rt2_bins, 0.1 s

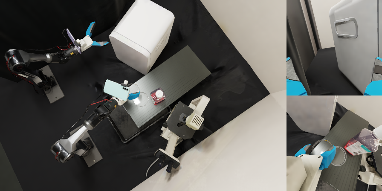R 466 -150 190, 70 17 -70, 44 -87 23, 96. L 516 264 240, 100 0 2, 0 -98 -17, 141. Camera 399 -381 1291, 9 14 -99, 83 -56 0

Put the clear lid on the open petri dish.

0 128 127 134 128 128 128 90 128 128 128 128 128 128 0
